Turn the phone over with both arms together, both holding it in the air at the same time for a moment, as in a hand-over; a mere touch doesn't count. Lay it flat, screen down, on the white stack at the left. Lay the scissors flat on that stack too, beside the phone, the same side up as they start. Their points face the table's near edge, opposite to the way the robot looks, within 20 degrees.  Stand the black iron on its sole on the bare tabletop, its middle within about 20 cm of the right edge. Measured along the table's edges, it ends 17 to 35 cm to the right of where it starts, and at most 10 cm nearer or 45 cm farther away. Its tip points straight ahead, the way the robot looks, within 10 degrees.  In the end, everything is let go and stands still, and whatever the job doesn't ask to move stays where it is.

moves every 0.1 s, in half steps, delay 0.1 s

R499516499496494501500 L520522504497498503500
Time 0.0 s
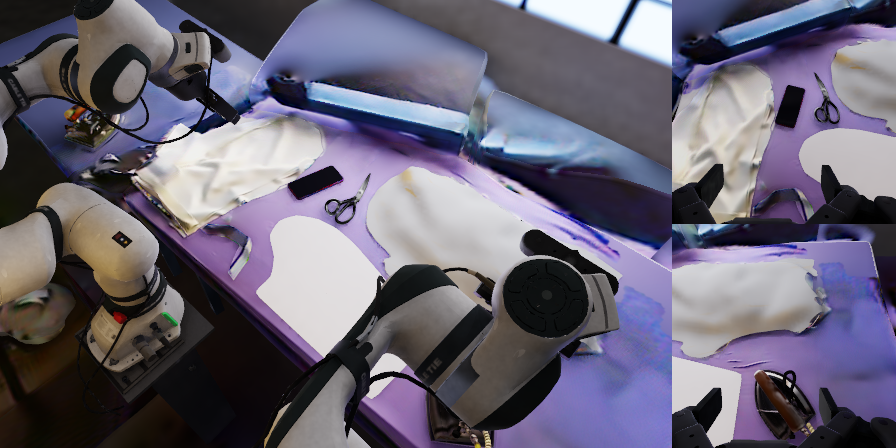C552 R571667337530588536573503431089e461619234 L440666459534587535571501430089e354616338

R496532496491488502500 L539544508494496505500
R496550493488484505500 L567572515490494507500
R496554493487480506500 L578582518488494508500
R496558493485478508495 L585588520487494509500
R496560493484478506495 L589590522487492509500
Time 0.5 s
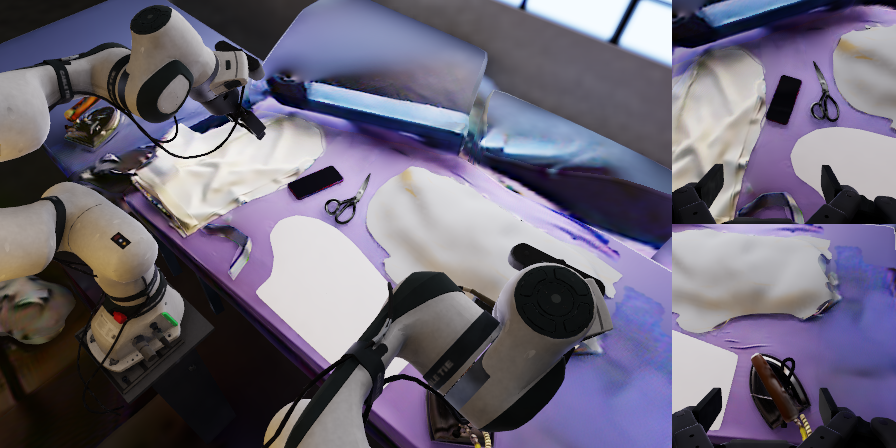C552 R570681335520594529584499445086e466615235 L458687463525593527575499434089e369601356

R495560491484478506494 L589592522487492509500
R495560491486478505500 L588592520488492511500
R496560493487478506500 L587590522487492512500
R496562493485478508500 L586590524487492512500
R499560493484478506500 L588592526487492509500
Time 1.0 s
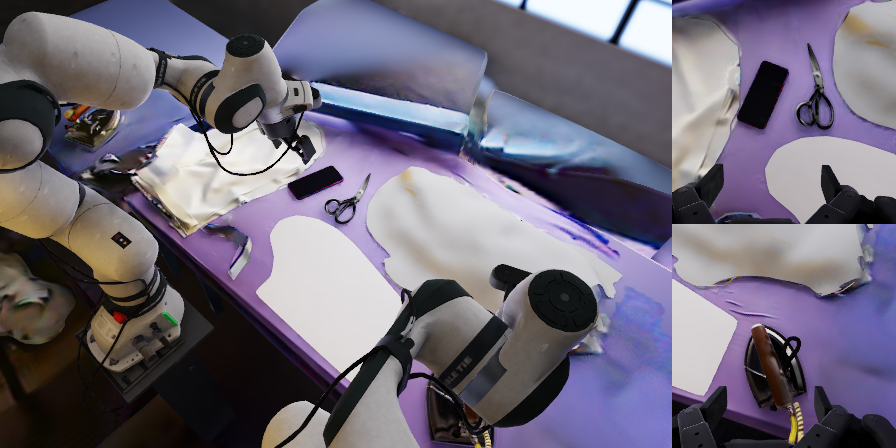C552 R568696333510598520593498462082e475608239 L478710467514598517579499439089e393592383

R499558493486480505500 L588594523487492509500
R496560493486480505495 L587592522488492511500
R496562493486478505495 L588592523487494512500
R497558494486478505494 L584586522488494511500
R497554494487480506500 L580582520488492511500
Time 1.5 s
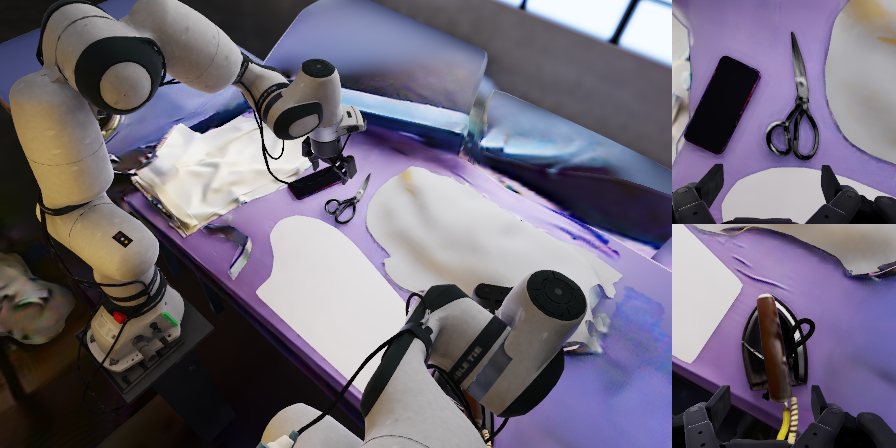C552 R566712331502600506598499482077e485600247 L501735471505600505583499444089e416600412

R499544493488484505500 L561564517491494508500
R502536496490486504500 L549550515493496507500
R501518499496494501500 L522522510
R501504501e510500496 L505502503
L497494500
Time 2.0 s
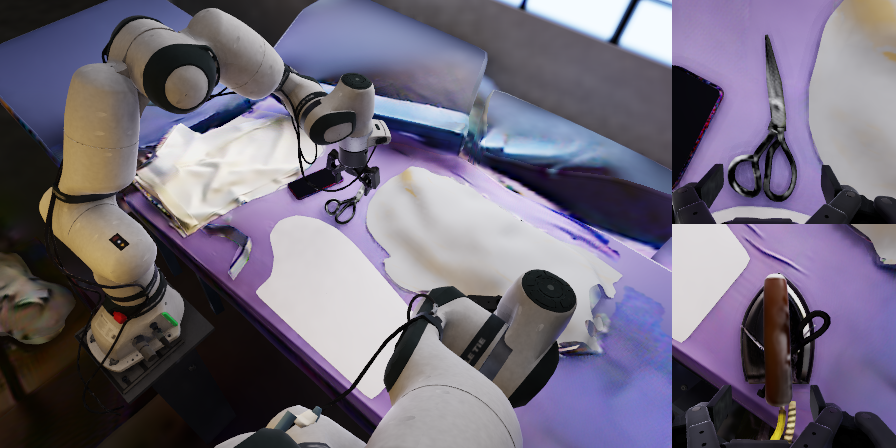C552 R566719330499600500600501491075e493595254 L511746474500600499585499447089e428611425

L496496501
hold
hold
hold
R501528501 L508526512500500500473
R505554503 L517550525500500500473
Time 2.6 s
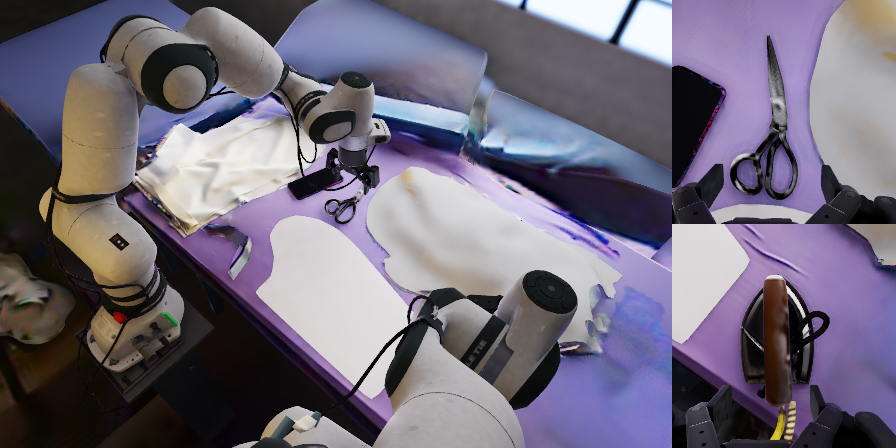C552 R566720329499600500600501491075e495595256 L510747474500600500585500447086e429612426

R507570505500498500495 L524564532500502500460
R507562505500498500495 L524556530500502500464
R504554502 L513534518500500500471
R503556500 L505528509500500500481
R501550501 L503524503503500500491
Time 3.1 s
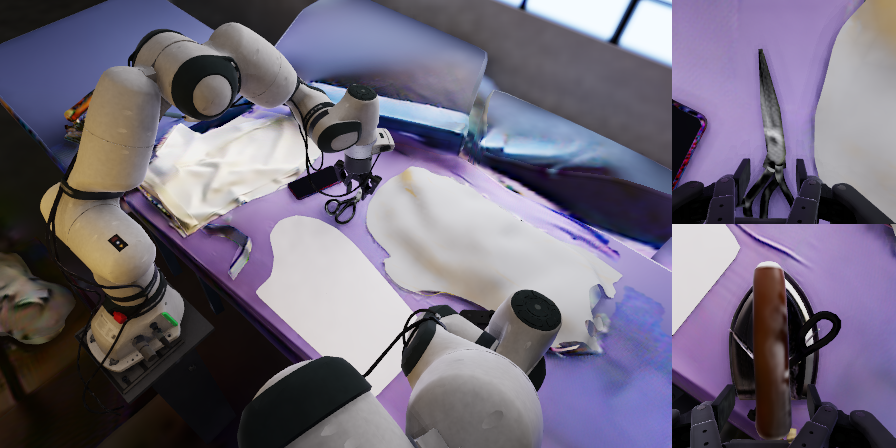C552 R567737329499600499600501491070e504591268 L514760480500600499585499447037e435621431

R501540504 L503524503
R503520503503500500460 L504512502500500500463
R501506501503500500460 L503504503500500500463
R500498500500500500460 L500502503500500500466
R499498501500500500460 L499502499500500500475
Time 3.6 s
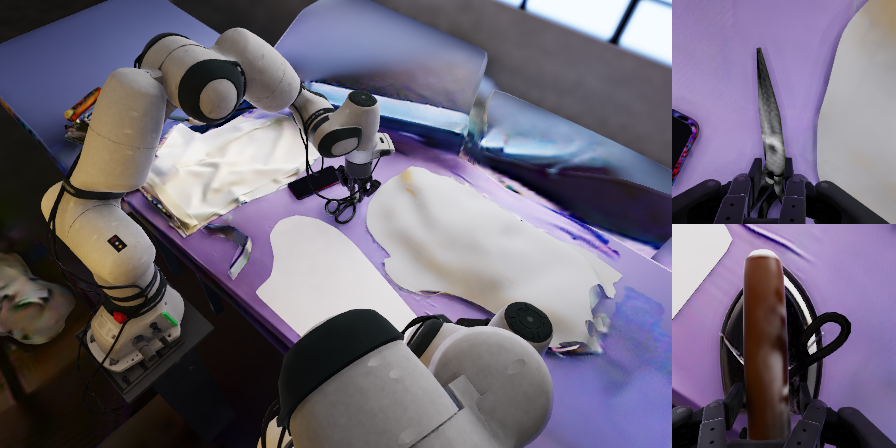C552 R567742330499600500600501491046e509591275 L515763480500600500585500447025e436623432

R500500500500500500460 L499502499500500500475
R501500499500500500460 L499502499500500500475
R501500499500500500460
R501500499500500500460
R501500499
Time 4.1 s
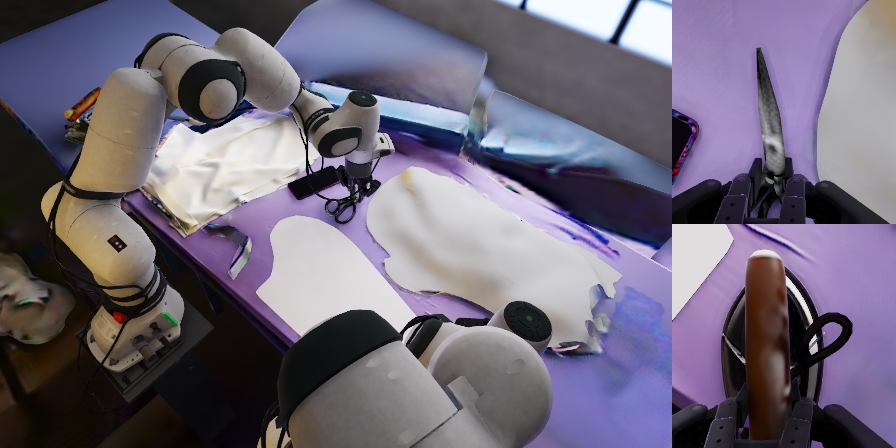C552 R567742330499600500600501491040e508591273 L515763480500600500585500447025e435621431

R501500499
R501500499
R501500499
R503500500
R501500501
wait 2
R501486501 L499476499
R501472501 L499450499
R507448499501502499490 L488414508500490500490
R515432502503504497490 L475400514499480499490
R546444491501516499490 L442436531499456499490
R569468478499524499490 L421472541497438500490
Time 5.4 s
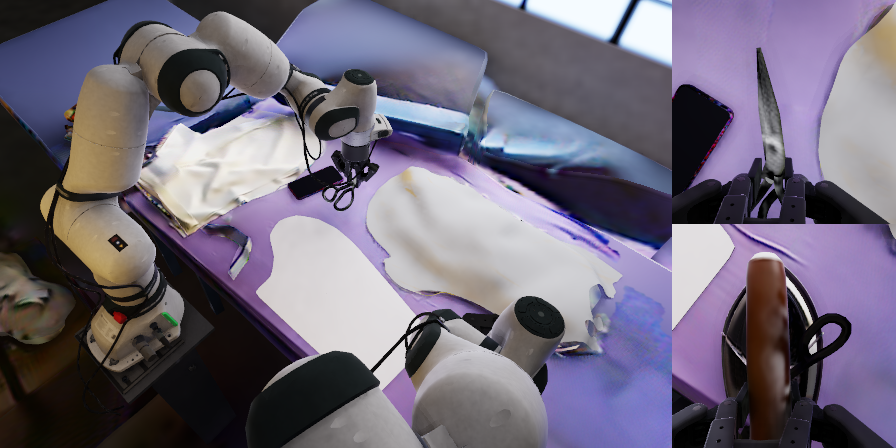C552 R571731329500600501599501485032e505591268 L509746483500600500593500464025e429614427

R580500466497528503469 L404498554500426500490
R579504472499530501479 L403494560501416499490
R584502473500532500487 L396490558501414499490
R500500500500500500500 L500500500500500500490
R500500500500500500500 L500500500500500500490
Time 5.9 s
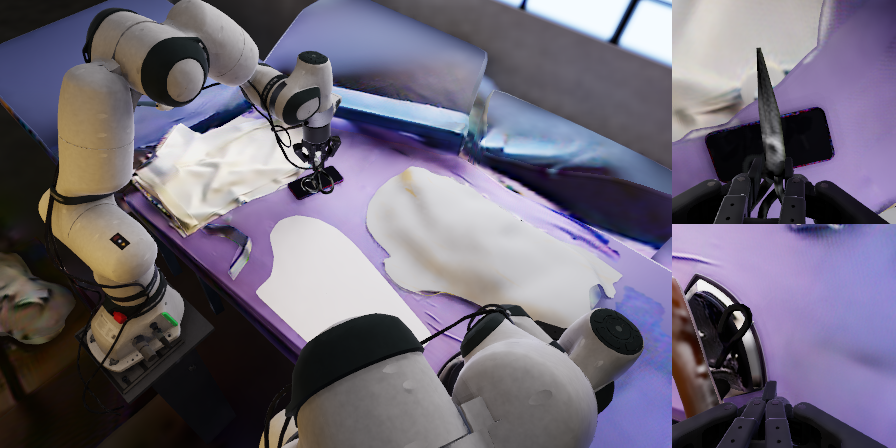C552 R590731321499600499594501467000e510591273 L485747496499600500599500514025e423609426

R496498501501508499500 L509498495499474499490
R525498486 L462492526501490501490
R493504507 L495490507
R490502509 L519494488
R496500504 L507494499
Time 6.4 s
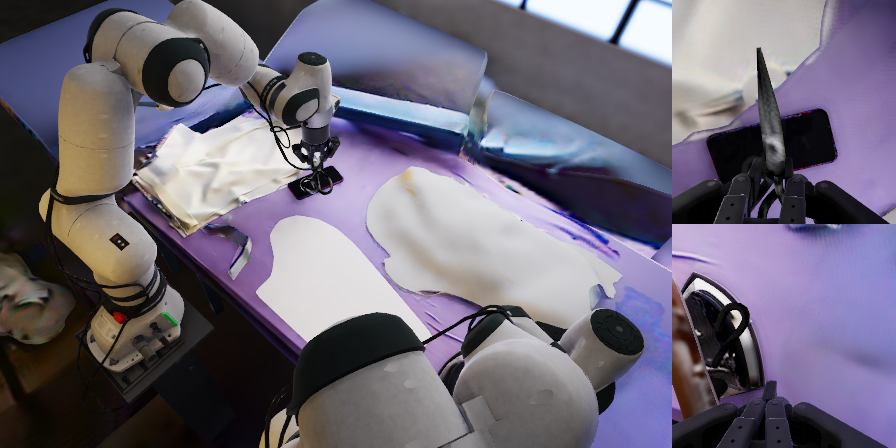C552 R591730321500600500593500463000e510591273 L487747495500600500597500525025e423609426

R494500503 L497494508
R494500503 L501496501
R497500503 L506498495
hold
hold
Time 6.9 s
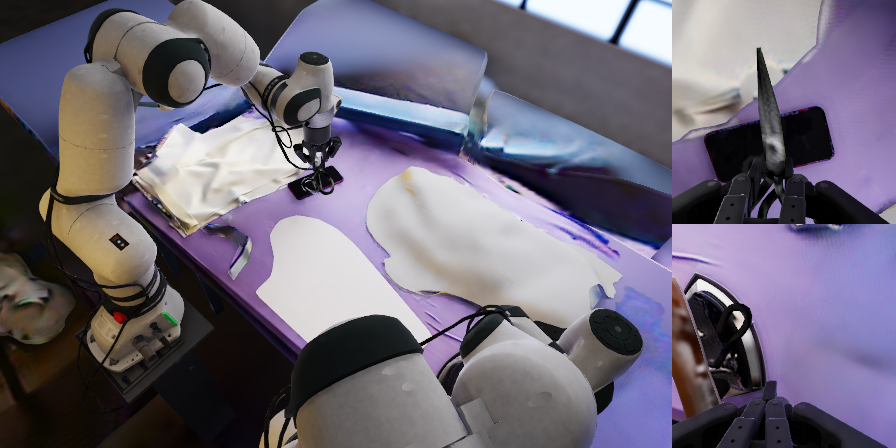C552 R590730321500600500593500463000e510591273 L487747496500600500597500525025e424609426

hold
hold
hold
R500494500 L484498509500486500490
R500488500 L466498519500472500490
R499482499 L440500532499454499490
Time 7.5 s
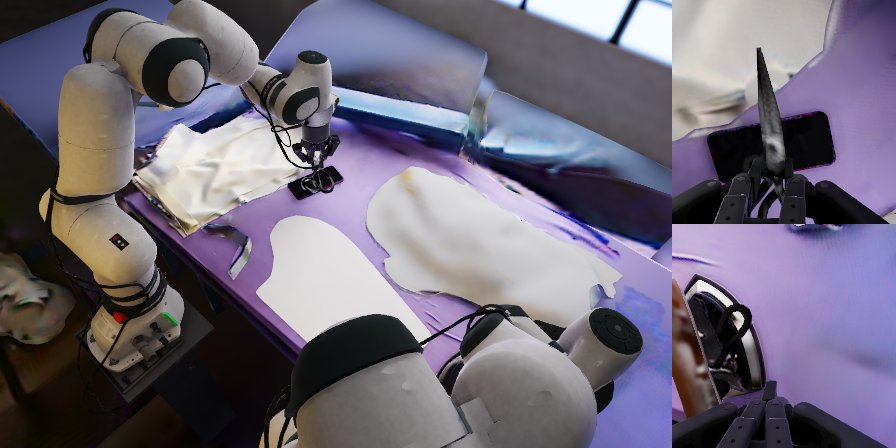C552 R590730321500600500593500463000e509591272 L483746498499600500594501535025e422609426

R497478497 L431500537499444499490
R497476497 L415500549501432499490
R496476498 L408498553501422499490
R493476501499498501514 L399500555500420500490
R489476502499494501506 L401500557500420500490
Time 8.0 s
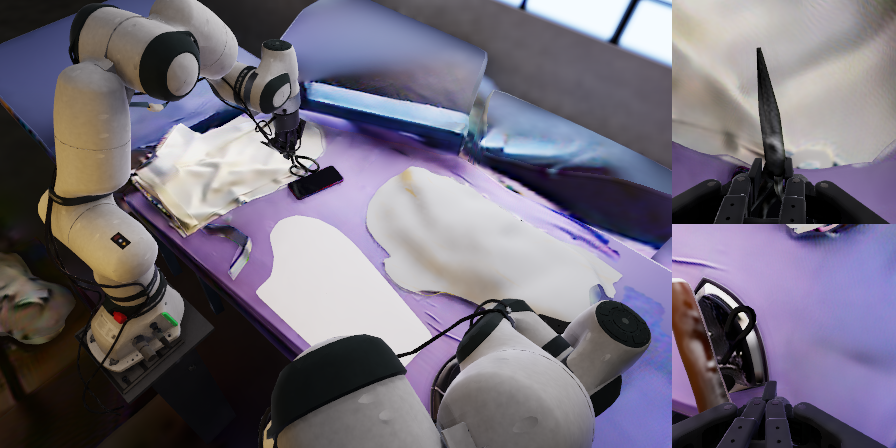C552 R589724321499600500593501464003e505591268 L460746511500600500551500586025e418608428

R481478506500492500513 L405500559500418500490
R476482506500490500500 L405502559500418500490
R471490507500490500517 L405502559500420500490
R474494507500490500509 L405502559500420500490
R473496508500488500518 L418502552500430500490
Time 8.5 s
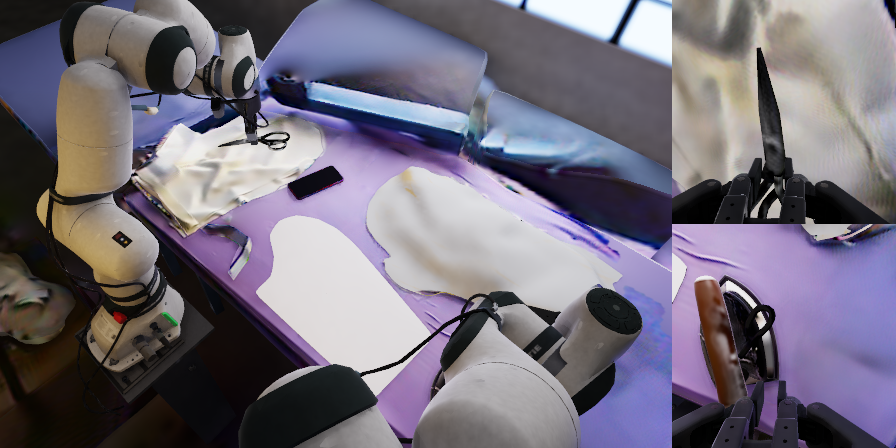C552 R584720324499600500596501472025e501592263 L434746527500600500475500597025e415609433

R473496508500488500510 L425502548500438500490
R473496508500490500518 L447512537500452500490
R473496508500490500510 L459522526500466500490
R473496508500488500518 L479534516500478500490
R474496507500488500509 L488538514500488500490
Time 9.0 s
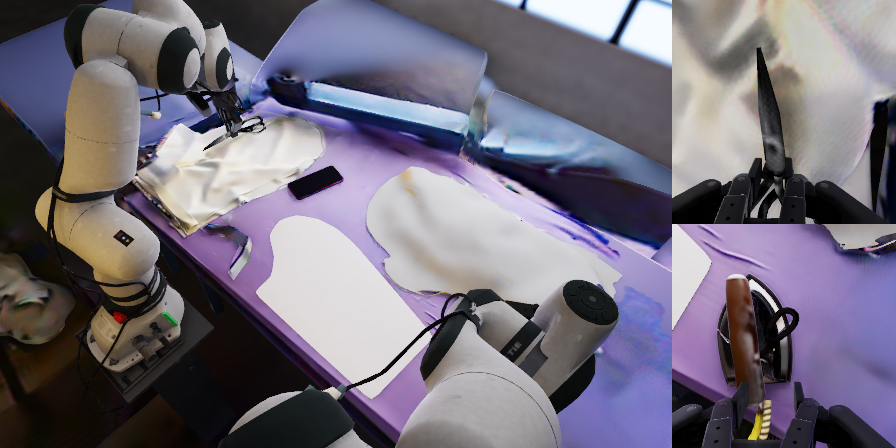C552 R577719327499600500598501482047e498593259 L419749535500600500439500579025e414614438

R477496507499490501515 L495540510501494499490
R478496506500492500507 L498542507
R480496507500492500514 L500536503
R480498505501492501509 L500528503
R484498503500494500512 L501512504500500500525
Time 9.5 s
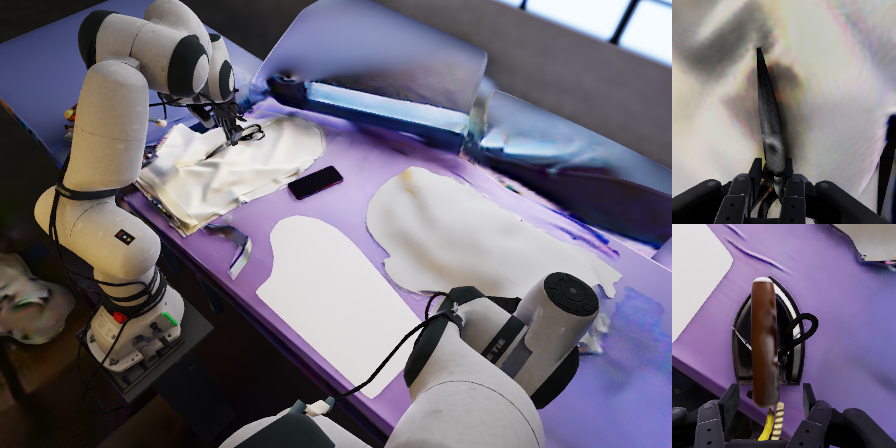C552 R571719329499600500599501489070e496594256 L419759535500600500437500577025e416619442

R487496504500494500500 L501504504500498500525
R490498501 L500504503500498500525
R496498498 L499504501500500500517
R499500499 L499504501500500500508
hold
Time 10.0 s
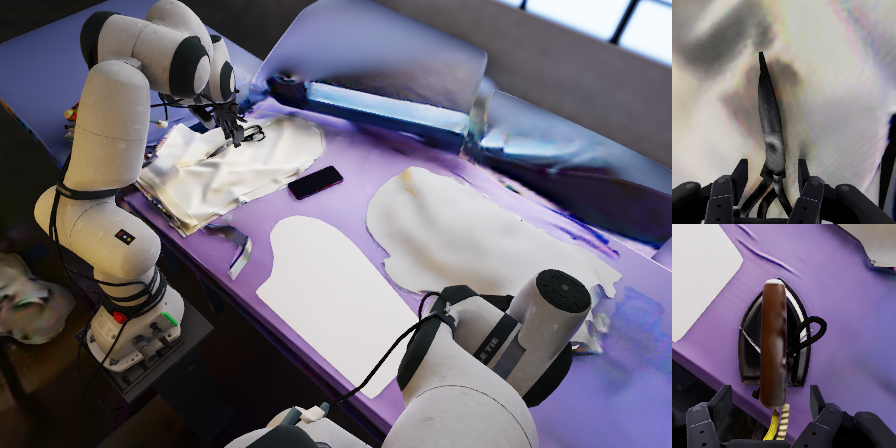C552 R570718329499600500600501492075e495595255 L419759536500600500436500577049e416619443

hold
hold
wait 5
R500508500 L500468500
R500516500500502500500 L500434500
R500526500500504500500 L508412488500514500500
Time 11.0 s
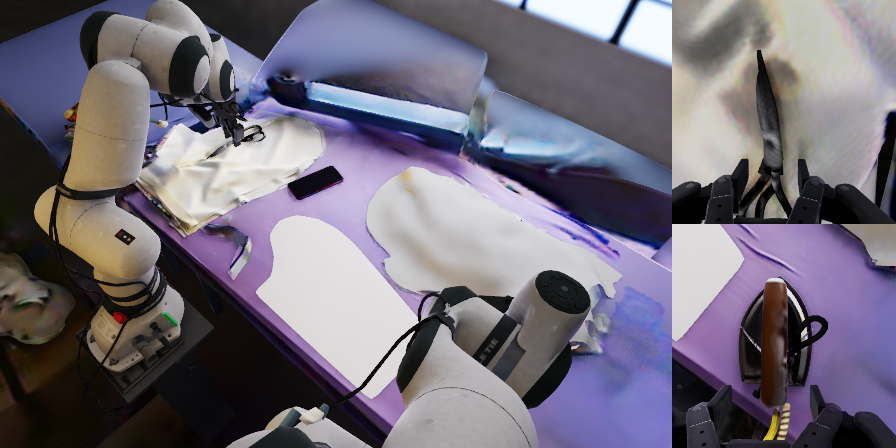C552 R569720329498600500600502492075e496595255 L419753537500600501436500577049e416617441

R500528500 L515418478499526501500
R500530500500504500500 L528460472499544501509
R500532500 L537486469499560501509
R501532499500504500500 L549502464500572500514
R501528501 L553500460501580499507
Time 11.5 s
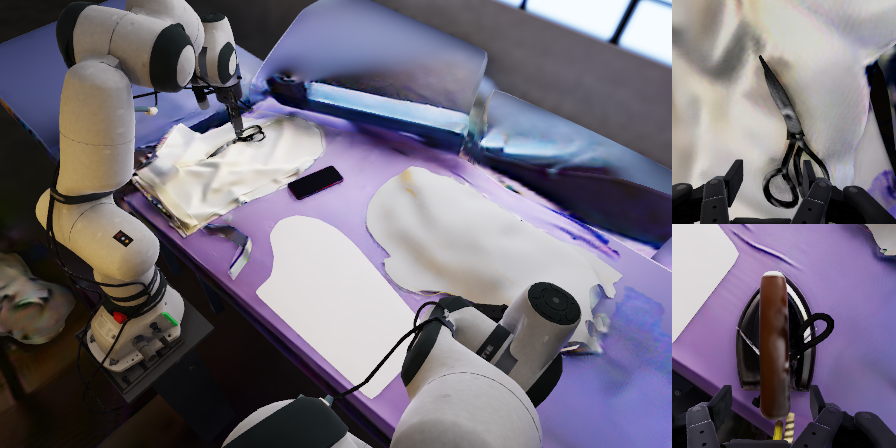C552 R569727328498600500599502488075e499593260 L428743530500600500480500598060e413609433

R501524501501502499495 L555498459500582500514
R501524501501502499495 L552500459500582500508
R500524500 L553502460500582500513
R503522500 L555502459501582499507
R503522503 L553500460501582499512
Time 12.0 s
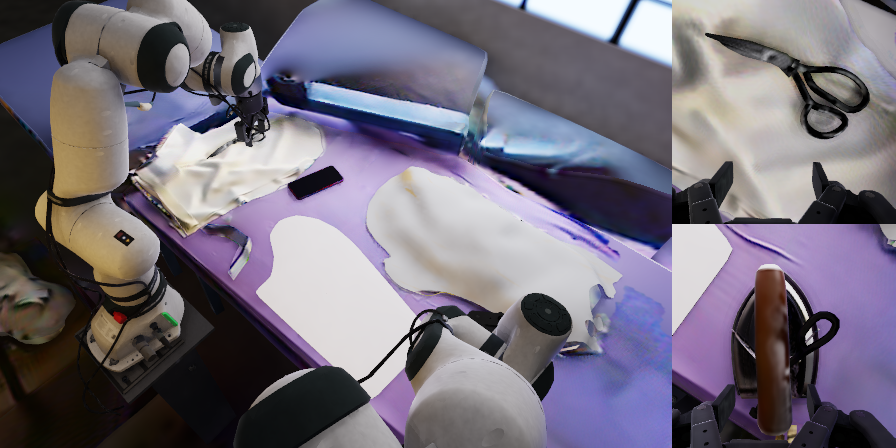C552 R568733328498600500599502487069e503592265 L443743520500600500556500583081e413607430

R501524501 L555500459500582500507
R501524501 L553500460500582500507
R501524501 L553500460500584500500
R503522503 L552500459500584500500
R501522501 L552500462500582500500
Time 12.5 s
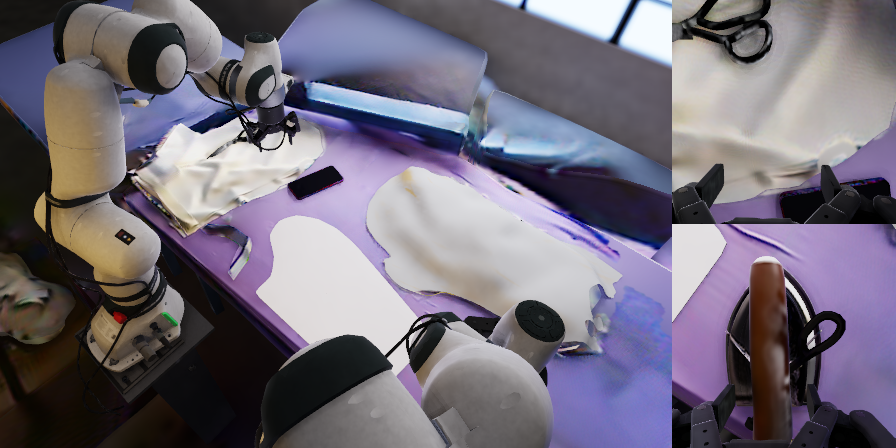C552 R569739328498600500599502487069e507591271 L458744509500600499599500516089e414605427

R501520501 L554500462501582499500
R501518501 L553500460501582499500
R501514501 L552502459500582500500
R501512501 L552500462501582501500
R501506501500500500460 L547500469500572500500
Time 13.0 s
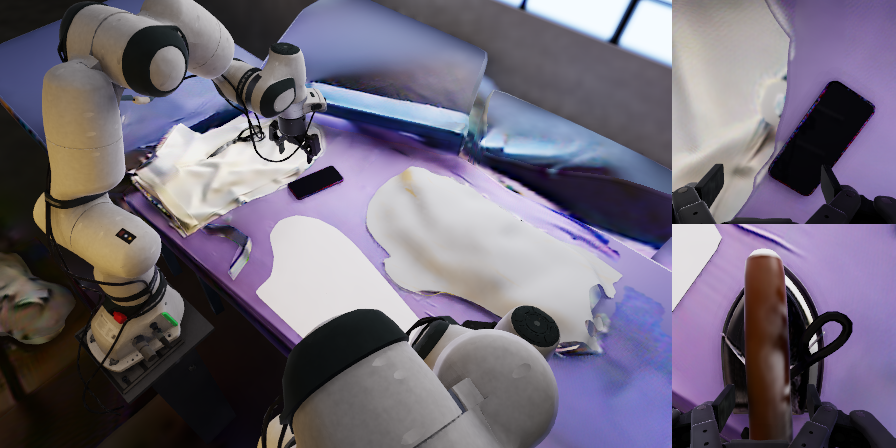C552 R569742328498600500599502487069e510591275 L474744499500600499580499440089e416605426

R501504501500500500460 L543502473500564500500
R501502501500500500460 L529502479500550500500
R503502500500500500460 L522502483500538500500
R503502500500500500460 L510500493500520500500
R503502500500500500460
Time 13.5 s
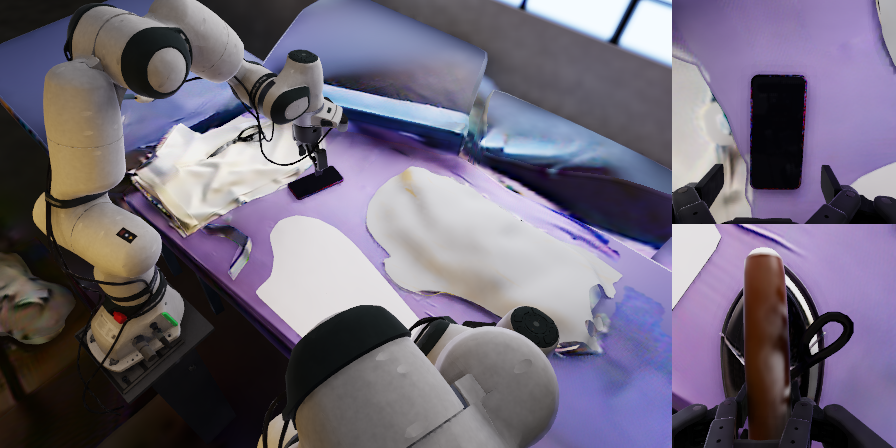C552 R568743328498600500599502487040e510591276 L482744494501600499549499413089e417606426

R503502500500500500460
R503502500500500500460
hold
hold
hold
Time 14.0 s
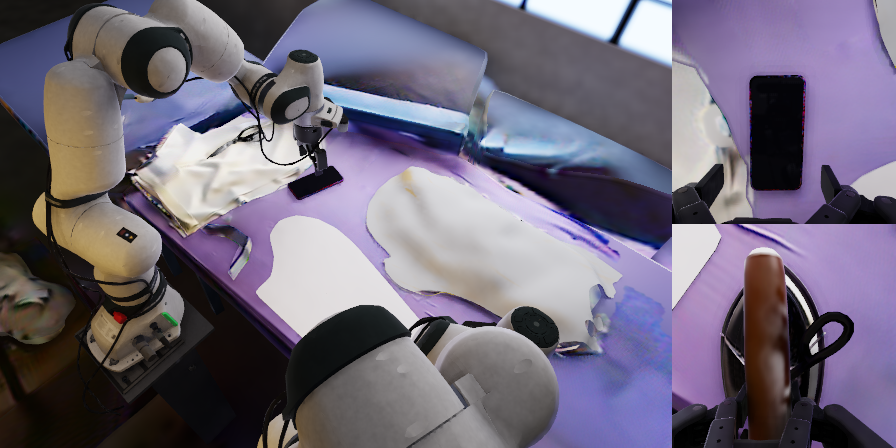C552 R568743328498600500599502487040e510591276 L482744494501600499549499413089e418607428

hold
R503500500 L510528505
R503498500 L519556510
R503494500 L526576514500500500495
R503492500 L525572515501502501495
R503488500 L516546512
R503486500 L508534506
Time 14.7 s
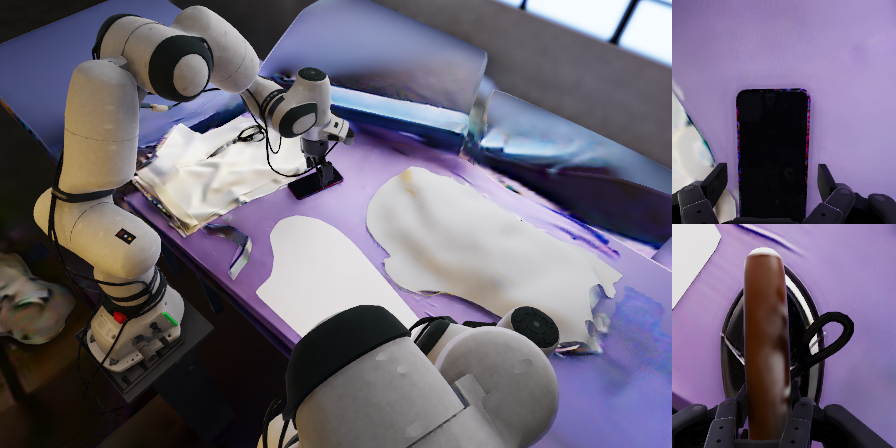C552 R568743328498600500599502487040e510591275 L487760496500600499549499413084e423615434

R503484503 L500526503
R505482506 L498526504
R508480506 L503514503501500499460
R510480505 L503504503501500499460
R510480505 L500498500500500500460
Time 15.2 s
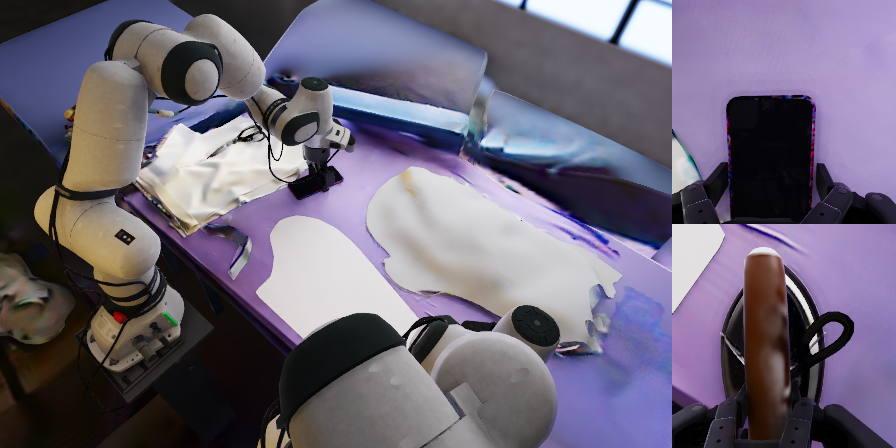C552 R568741328497600499599502487040e509591274 L487765497501600499549499413072e425618437

R508480506 L499500499500500500460
R508484506 L500500500500500500460
R508486506 L500500500500500500460
R510488505
R510488505
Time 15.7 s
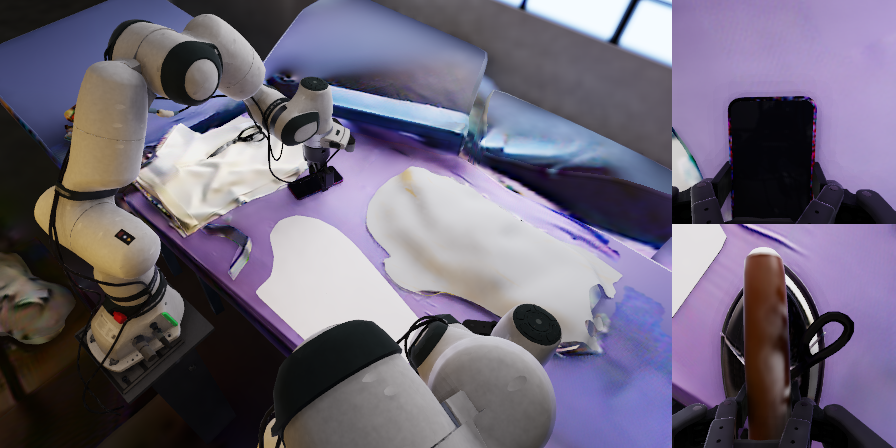C552 R568741328497600499599502487040e508591272 L487765497500600499549499413072e425618437

R510488505
R505490503
R501494501
hold
hold
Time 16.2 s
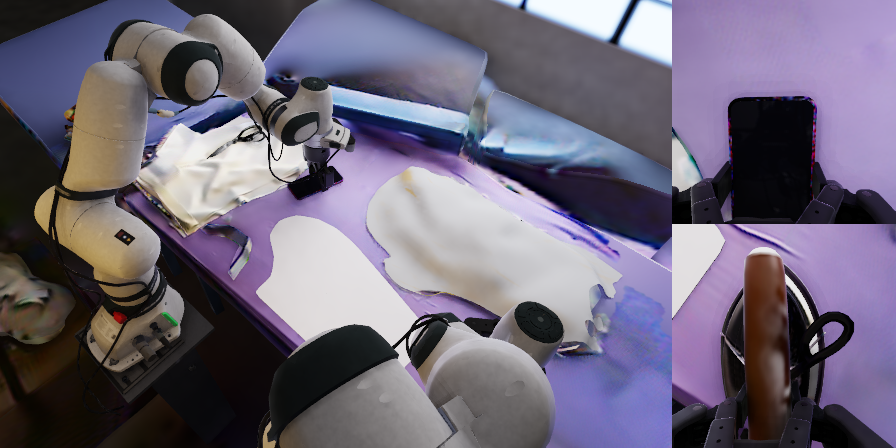C552 R569739328498600500599502487040e507591271 L487765497500600499549499413072e425618436

hold
R501486501 L500486500
R501470501 L500472500
R520462493500506500490 L501452499
R538464485500514500490 L500446494
R565484474499522501490 L505442490496498496490
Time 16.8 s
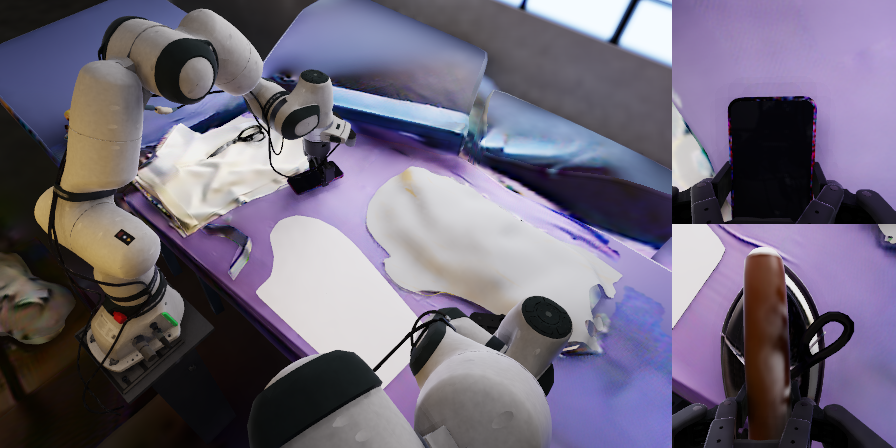C552 R572732327499600500598501482040e505591268 L487757497500600499549499413072e423614434

R578496473499526501490 L508440488492496491490
R591504469499530501490 L515436478485494486490
R595502471500530500490 L521436470482494483490
R594500470500532500490 L530442462477492478490
R594502470500532500490 L533450459474490475490
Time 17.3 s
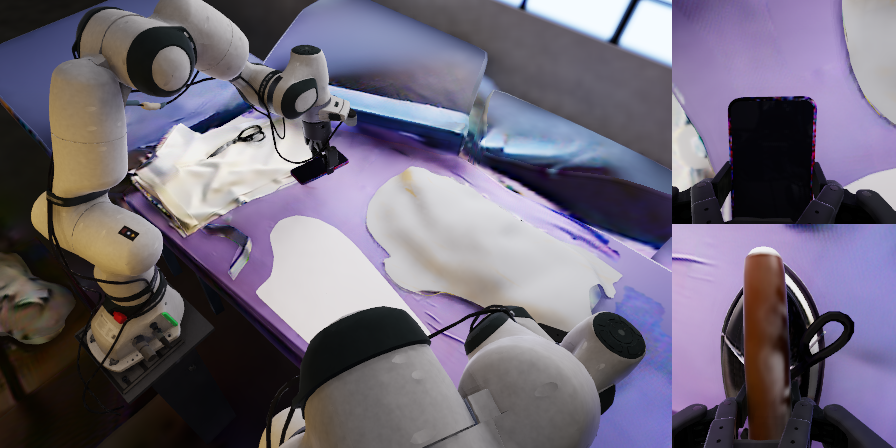C552 R595732318499600500589501454040e514591278 L492741491514598487553482417072e416608429

R595502468500530500490 L535454458470490473490
R595502468500530500490 L538452458472490474490
R587500471500528500490 L538450458473490473490
R578500473500524500490 L536450459473488473490
R561504481500520500490 L535452458473488473490
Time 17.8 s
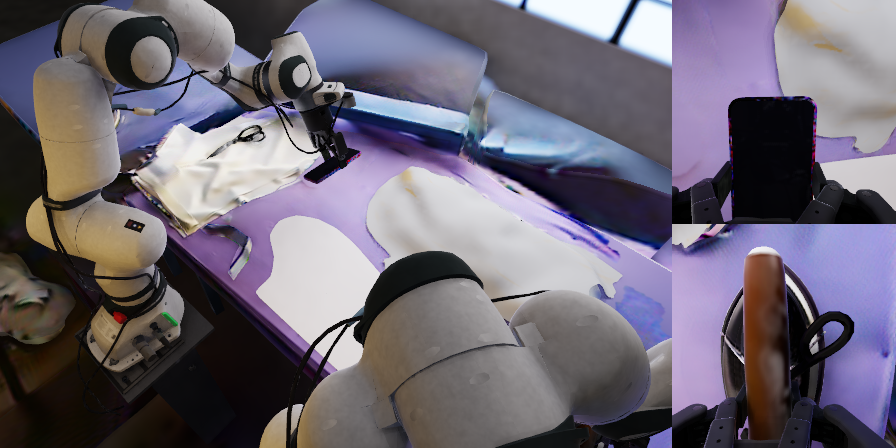C552 R617733310499600500573501432040e525594292 L502729480539585465552449432072e410605429

R555506483500516500490 L535452461474490475490
R536518492500508500490 L536452459474490475490
R521528497501504499490 L535452458473490473490
R510530499 L533452459473490473490
R507528499 L533452459474488475490
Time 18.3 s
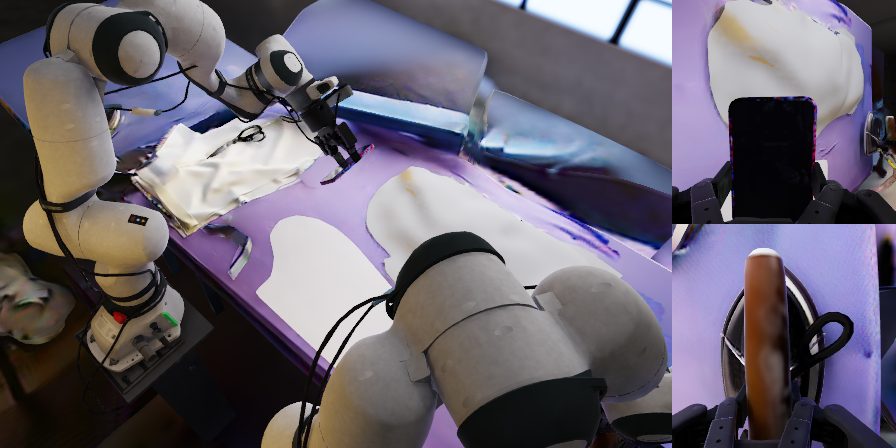C552 R624738308498600501567502426040e532598299 L512716469561563451542423453072e406604429

R507518496 L535452461474488475490
R509512498 L535452458474488475490
R509508498 L533452462473490473490
R509508498 L535452464474490475490
R507512496 L530458468477490478490
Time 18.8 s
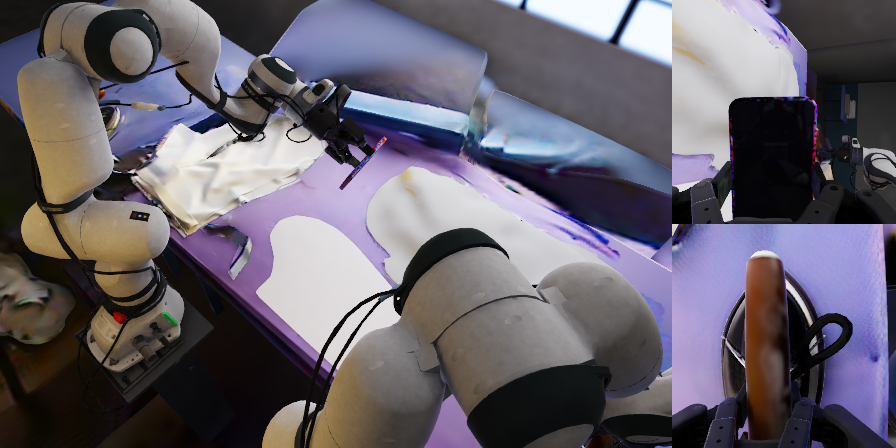C552 R624741308498600501567502426040e534599302 L522704458578534447525406478072e404604429

R507514496 L527464470480492481490
R504512496499500499534 L518472475485494484490
R504508496499500499534 L515478484488494487490
R504506496499500499534 L506488492492496494490
R495512491499502501526 L502494496
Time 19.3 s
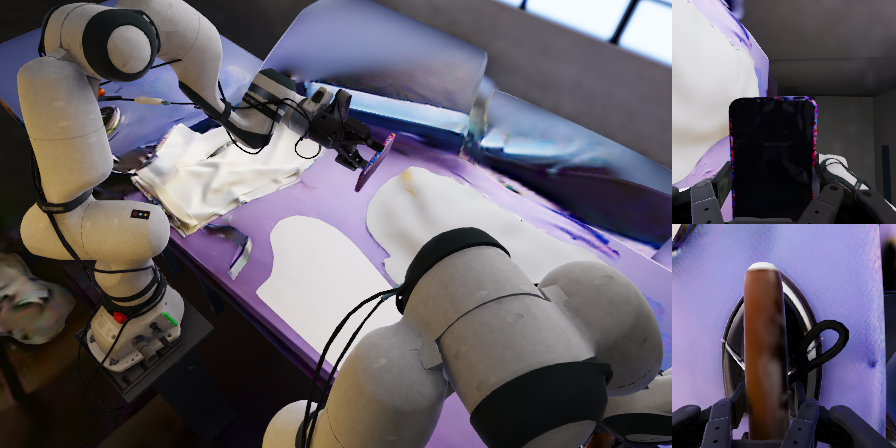C552 R626741309499600502568502426057e535600302 L527698453584517448514401491072e404604430

R489516488497502503517
R499508493497500500507
R499504499
R500502497
R499504496
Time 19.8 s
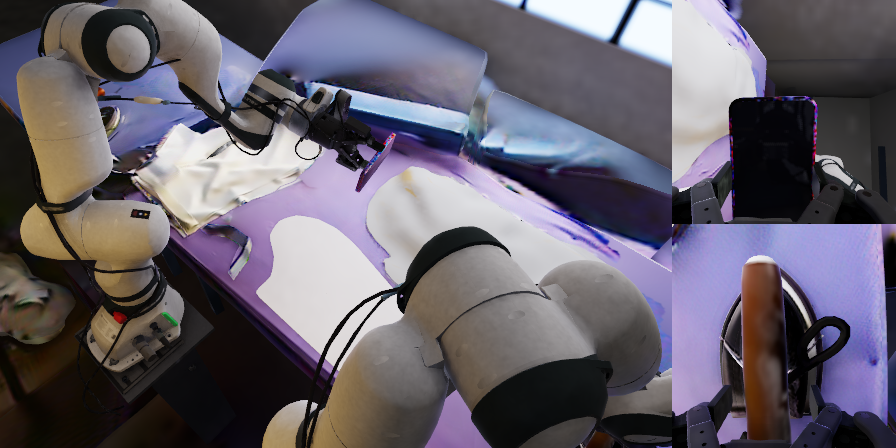C552 R625743308499600501567501426074e534599302 L527697453584516448514401491072e403604430

hold
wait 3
R500464500
R500428500
R494390505
R490384504503500503500
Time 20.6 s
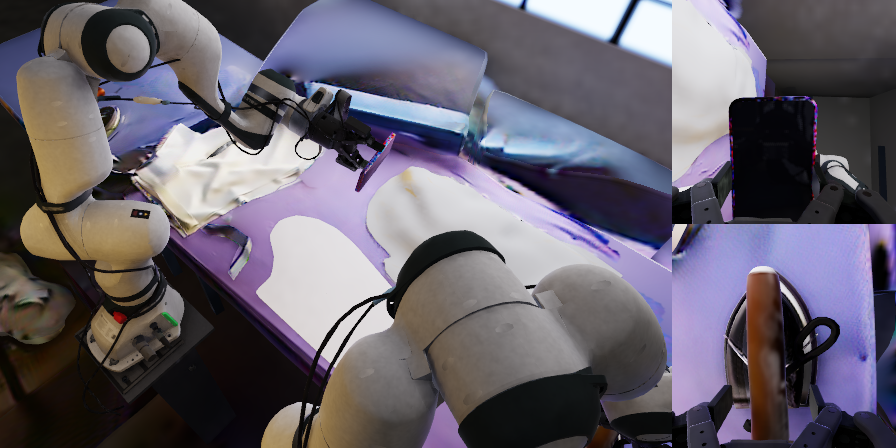C552 R625730308499600501567501426074e529596296 L527697453584516448514401491072e403604430

R476396530510502508500
R462408553515504514500
R440442586523506520500
R426468607531508523500
R420490617536508525507
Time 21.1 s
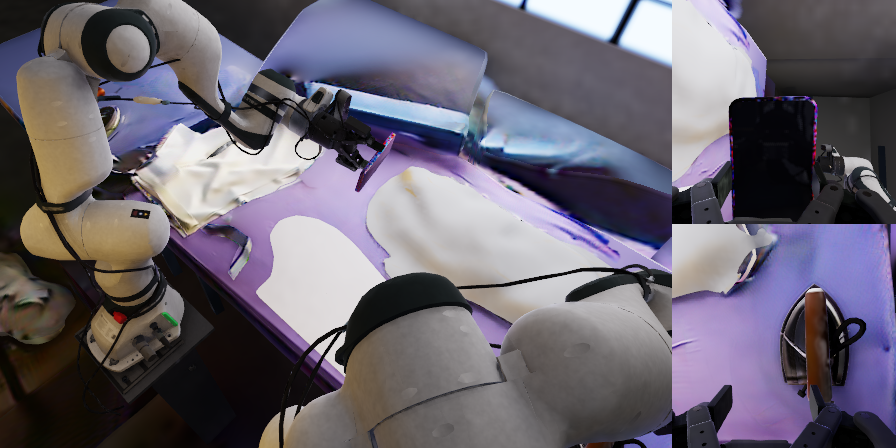C552 R613710325486597518562523425074e519592283 L527697453584516448514401491072e403604430

R423490615534508523507
R423488615536508525509
R422488613536508525505
R420488612536508525500
R420488612536508522500
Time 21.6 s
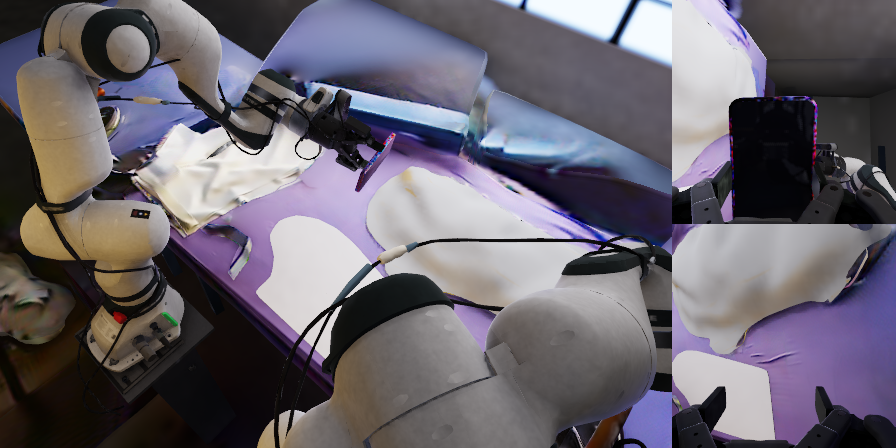C552 R592707355468581549547558433084e517591284 L527697453584516448514401491072e403605430

R416488613536508522500
R415488609537508523500
R414486607536508525500
R415488606536508525500
R412490606536508522505
